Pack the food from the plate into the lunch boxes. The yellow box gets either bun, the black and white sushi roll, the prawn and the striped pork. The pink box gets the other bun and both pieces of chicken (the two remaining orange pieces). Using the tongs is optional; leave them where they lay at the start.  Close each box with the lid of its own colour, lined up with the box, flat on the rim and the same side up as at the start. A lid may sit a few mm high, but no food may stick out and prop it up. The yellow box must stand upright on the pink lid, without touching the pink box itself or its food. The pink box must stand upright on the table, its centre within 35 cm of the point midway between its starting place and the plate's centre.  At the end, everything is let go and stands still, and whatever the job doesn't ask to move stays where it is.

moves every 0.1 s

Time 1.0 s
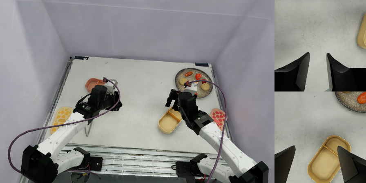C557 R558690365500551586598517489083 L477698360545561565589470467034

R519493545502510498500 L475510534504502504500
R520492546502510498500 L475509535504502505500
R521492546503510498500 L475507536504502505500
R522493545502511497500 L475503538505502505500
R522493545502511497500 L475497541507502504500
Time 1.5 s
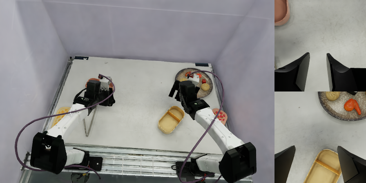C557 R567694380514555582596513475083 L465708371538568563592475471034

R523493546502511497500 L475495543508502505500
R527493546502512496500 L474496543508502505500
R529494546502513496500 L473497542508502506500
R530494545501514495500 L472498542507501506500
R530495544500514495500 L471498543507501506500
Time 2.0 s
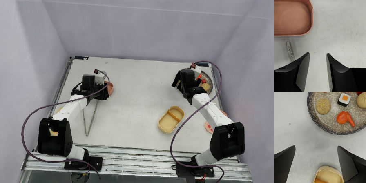C557 R575697396526557578592509463083 L454713383532570564594481473034

R531497542499514495500 L471498544507501507500
R532500539498515495500 L470499543506501507500
R533503537497515495500 L470499542506501507500
R530503531497514495500 L469499543506500508500
R526502524497513496500 L470499540506500508500
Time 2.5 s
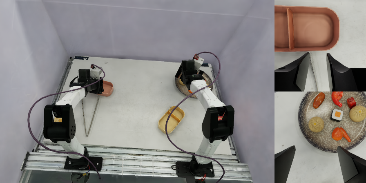C557 R584699412538559571587504451083 L443718396526572564596488474034

R520499513498510497500 L477496532506500507500
R514496505499508497500 L478496529505500506500
R511494500500506498500 L480495526505500506500
R510493500501506498500 L480495526505499506500
R509493501502505498500 L481497522504499506500
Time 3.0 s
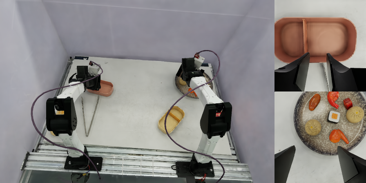C557 R586700414541560568585502447083 L437721403522573565596493475034

R509493502502505498500 L484496519504499505500
R508494502502504498500 L486495519504499504500
R506496502501503499500 L487495517504499504500
R503499501 L487496516504499504500
R501501500 L488497516504499504500
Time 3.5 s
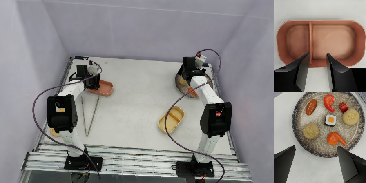C557 R588698415545558568583501444083 L434723406520574564597496475034

R499502499 L487496516504499504500
R499502499 L489493516505499504500
L491491515505499503500
L492489513505499503500
L493489513505499502500
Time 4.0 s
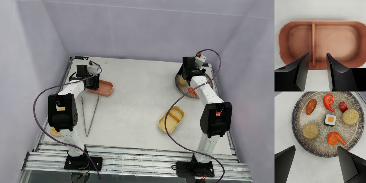C557 R589698415545558567582501443083 L433724407518575564597497475034

L493490512505499502500
L493490512505499502500
L494491511505499502500
L495494508503500502500
L498498504
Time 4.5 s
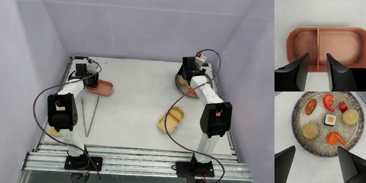C557 R589698415545558567582501443083 L432721410517572567597500476034

hold
hold
L501501498
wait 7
L502514499
L505527499
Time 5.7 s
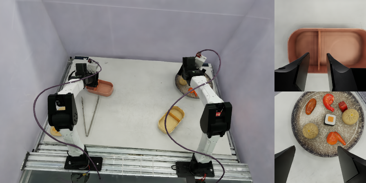C557 R589699414545559567582501443083 L431722411516572568597501476034

L505534499
L505537498
L503527500
L503516502
L503508503
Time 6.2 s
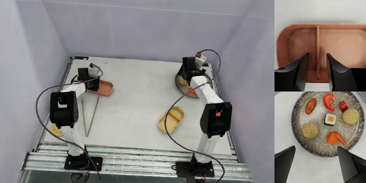C557 R588699414545559567583501444083 L431731410516573567597501476034

L503507501
L503507499
L504507498
L504508497
L504508497
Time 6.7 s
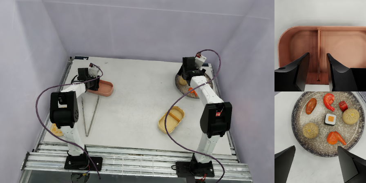C557 R588699414545559567583501444083 L431731411516572568597501476034

L504508497499500499466
L504508497499500499466
L504507497499500499479
L503506497
L503506497
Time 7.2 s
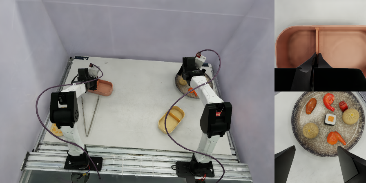C557 R588699414545559567583501444083 L431731411516571569597501477002

L503506497
L502498496
L502489496
L502481496
L502473496
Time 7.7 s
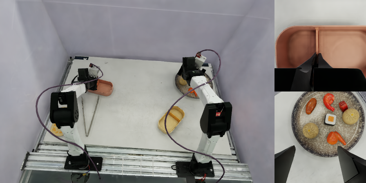C557 R588699414545559567583501444083 L432731411516571568597501477002

L502473496
L501474497
L500474499
L500475499
L500475500
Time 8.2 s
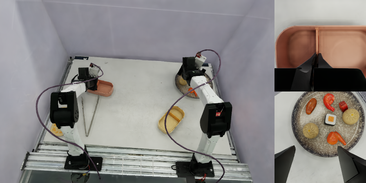C557 R588699414545559567583501444083 L432731410516573566597500476002

L500475501
L499477505504500500499
L499480509506501500499
L499487508505501500499
L500495506503501500498
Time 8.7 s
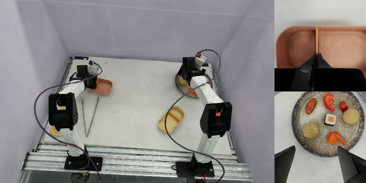C557 R588699414545559567583501444083 L432725409516573566597500476002

L500500504
L500500504
L500500504
L500500504
L500500503
L500501502
L499502501
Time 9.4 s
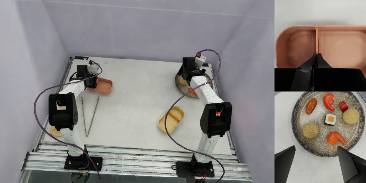C557 R588699414545559567583501444083 L432724410517572567597500475002

L499502500
L499503500
L500503499
L500503499
L504500500
L509496500
L522494501500499499499
L536492500
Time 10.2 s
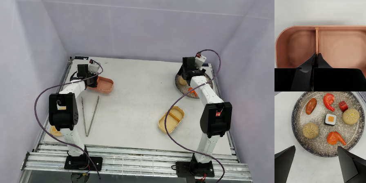C557 R588699414545559567583501444083 L435723411518571568597500474002

L546493497499499498499
L548490497
L544488496500496499498
L540485496500495499499
L539484494500495499499
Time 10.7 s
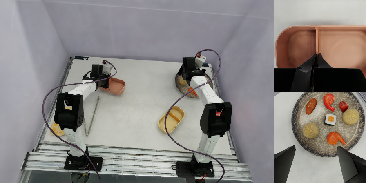C557 R588699414545559567583501444083 L455722410523571566595498470002

L539483493500495499498
L539483491500494500499
L539484490500494500499
L539483490500494500499
L537484490500494500498
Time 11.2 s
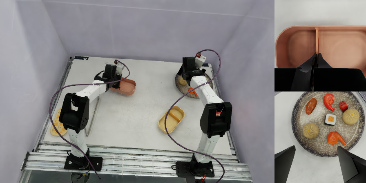C557 R588699414545559567583501444083 L474718408525570567595497468002

L536485490500494500498
L536487489499494500498
L537491488498494500499
L537494488498494501499
L536499488497494501499
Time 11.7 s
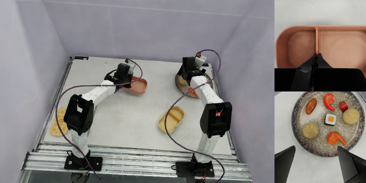C557 R588699414545559567583501444083 L492710405528567569594495467002

L536506488496493502499
L535512488495493503499
L534514488495493504499
L534513487495494504498
L534512488496494503498
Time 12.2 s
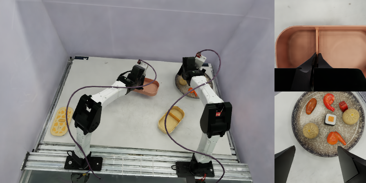C557 R588699414545559567583501444083 L511708401529567568594493466002

L534513489496493503499
L534516490496493504498
L533523490496493504499
L532528490497494505499
L525538492497494505499
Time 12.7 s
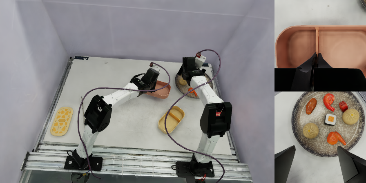C557 R588699414545559567583501444083 L528710398531567567594492466002

L520543495497494505498
L509536498498493504499
L502533502500493503499
L499527504502494502499
L499526505502494501499
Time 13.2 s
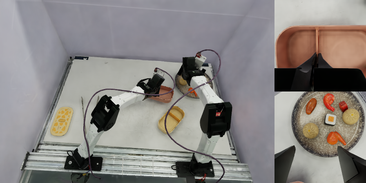C557 R588699414545559567583501444083 L534720396529569566594492467002

L498532502501495503499
L495536500499495504499
L494536498499495505499
L493530497499495504499
L493527497499495504498
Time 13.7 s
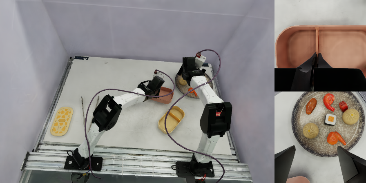C557 R588699414545559567583501444083 L535725397529569567594492467002

L493526497500495504499
L493524497499496504499
L493526497499496504499
L493526496499496505499
L493527496499496505499
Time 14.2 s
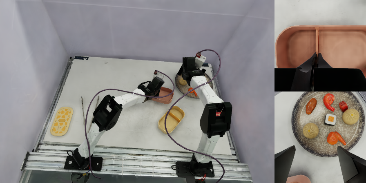C557 R588699414545559567583501444083 L535726398530568567594491467002

L492528496499496505499
L492526496498496505498
L492524495498496505498
L492522496499496505498
L492520496499496505499
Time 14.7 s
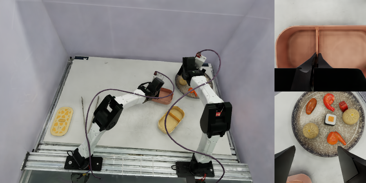C557 R588699414545559567583501444083 L535728398529568567594491468002

L492520496499496504499
L493519496498496504499
L494514497499497503498
L495510497498498502498
L496509497498499502498
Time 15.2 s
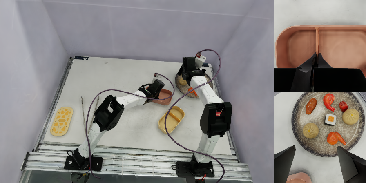C557 R588699414545559567583501444083 L534730397526568569595494471002

L496510497497499502499
L496509497497500502498
L496509497497500502498
L496509496497500502499
L496509496497500502498
L496509496497500502499
L497509496497500502499
L497509497497500502499
L497509496497500502498
L497508496497500502499
L497508496497500502499
L497508496497500502499
L497508496497500502499
L498508496498500502499
R503502508 L498508496498500502525
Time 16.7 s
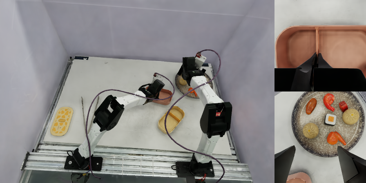C557 R588699414545559567583501444083 L534731397525568569596494471003

R506505515 L497508496498500502525
R510512527499501500478 L497505497498501501520
R500500500500500500478 L500500500500500500500
R500500500500500500484 L500500500
R497497492
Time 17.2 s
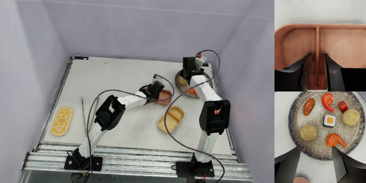C557 R590702416546560565582500442061 L534735397524570568596495472025

R498489500
R498489501
R498489501
R501492511 L500492500
R504496522502501500500 L500483499
R508502534501502499500 L499469499
R510516541499503499500 L500454499
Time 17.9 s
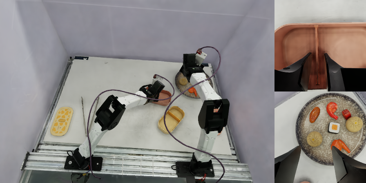C557 R590698424546556569582504442061 L532735395521573565596497472025

R517533537495503498500 L498441500
R521540533493504498500 L499427502503501496500
R522536532495504498500 L491424498504501495500
R516522523497503499500 L494426502507501493500
R516520523497502499500 L485425499508500492500
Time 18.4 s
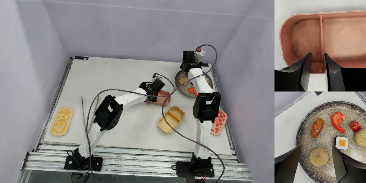C557 R595708436549557566579503439061 L528732391515580558596502472025

R516522524498502499500 L478428496508500492500
R519526533499503500500 L470433491507501493500
R519537527497503500500 L466436491507501493500
R518542521496503500500 L466440491508502492500
R512536508494502500500 L467445491508503493500
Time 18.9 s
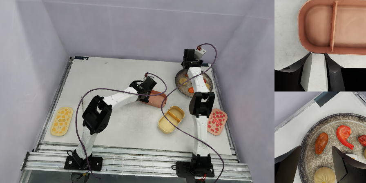C557 R601715449551555566577505436061 L512724383513584553597502474025

R507523502495501500500 L468449491508503493500
R504512498497501500500 L469450492509503493500
R504507497 L468452492509504493500
R504507498 L468454492509504493500
R504506498 L468455493509504493500
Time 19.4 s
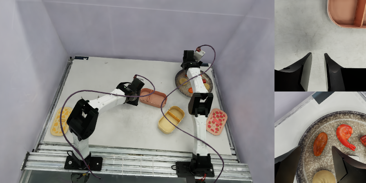C557 R601718449552556565577503436061 L496722375511587549597502475025

R503504499 L468458493509504494500
R503504499 L467460492509504495500
R503504499 L467462492509504495500
R502504499 L466464492509504495500
R501504499 L466465492509504495500
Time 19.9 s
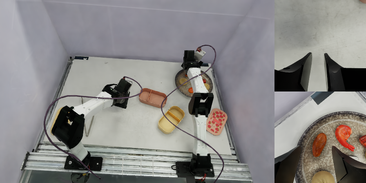C557 R602718449552556564576503435061 L480720368510589545597501475025

R500504499 L466467492509505495500
R499503499 L466468491509505496500
R499503499 L469469493509505496500
R500503499 L479470497510505496500
R500503499 L483471499510506496500
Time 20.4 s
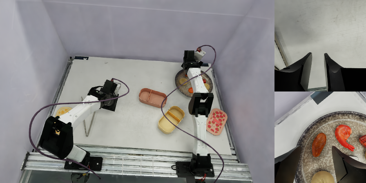C557 R602719449552557564576503435061 L465718362510590542597501476025

R499502500 L486473500510506497500
L486474501510505497500
R500497501 L488474503511504497500
R500497501 L491474504511504497500
R499497501 L495474506512504497500
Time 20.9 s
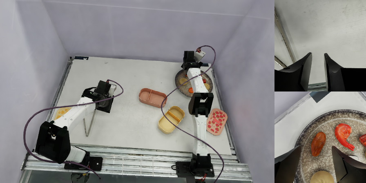C557 R602720448552557563576502435061 L459718358510591540597500475025

R499497501 L497474507512504497500
R500497501 L497475508512504497500
R500497501 L495475507512504497500
R500497501 L494475507512504497500
R500498501 L495475507512504497500
